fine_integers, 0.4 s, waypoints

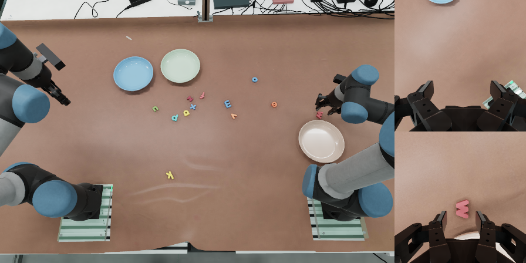R 398 -524 58, 0 0 -100, -42 -91 0, 44. L 337 522 332, 0 2 -100, -68 -73 -2, 85. Camera -50 36 1046, 33 2 -94, 0 -100 -2
39816,-52372,5779,-30650,6768,-22,4449,33744,52207,33241,-29028,11396,81,8492

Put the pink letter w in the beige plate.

39698,-52547,2336,-30636,6836,-35,4420,33735,52212,33225,-29028,11396,87,8491
